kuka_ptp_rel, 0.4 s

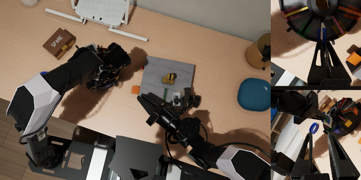R joints 57 101 -27 -71 2 44, 244 29 182, 51 85 -10, 51 -39 -77, 22. L joints -35 107 -91 61 18 -71, 304 184 116, 21 13 -97, 58 -81 2, 3. Camera 99 21 929, 22 5 -98, 21 -98 0

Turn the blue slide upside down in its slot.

R: GRIP(22.4)
L: PTP_REL {A1 -0.15, A2 0.12, A3 0.48, A4 -0.82, A5 -0.17, A6 0.06}
L: GRIP(0.0)
